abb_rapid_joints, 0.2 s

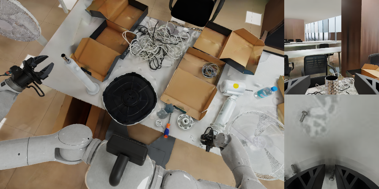R joints -11 -9 -36 -86 10 -5 44, 278 -441 13, 0 18 -98, 100 4 0, 12. L joints -134 -42 177 -94 -127 -33 -77, 280 521 505, 89 -46 7, -46 -89 0, 59. Camera 100 -35 1120, 29 12 -95, 37 -93 0
T_ROB_R: MoveAbsJ [-10.9,-8.8,-35.9,-86.2,10.5,-5.2,43.7], vmax, fine, tool0;
T_ROB_R: g_MoveTo 11.8;
T_ROB_L: MoveAbsJ [-134.3,-42.0,176.9,-93.9,-126.8,-33.0,-76.7], vmax, fine, tool0;
T_ROB_L: g_MoveTo 59.4;

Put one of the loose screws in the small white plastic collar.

T_ROB_R: MoveAbsJ [-10.8,-8.7,-35.9,-86.2,10.5,-5.2,43.9], vmax, fine, tool0;
T_ROB_R: g_MoveTo 0.7;
T_ROB_L: g_MoveTo 59.9;
